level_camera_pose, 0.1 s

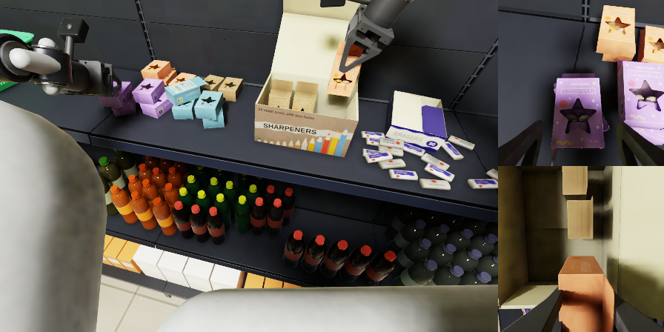R 200 223 504, -32 94 12, 29 -3 96, 28. L -342 292 546, 6 59 80, 100 1 -8, 63. Base. Camera 386, 0 73 69, 100 0 0
R550556376468594512529497596028 L414573386506559580600501492063 B500500500

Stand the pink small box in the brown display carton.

R550564376468594511529498596025 L414576387506559580600501493064
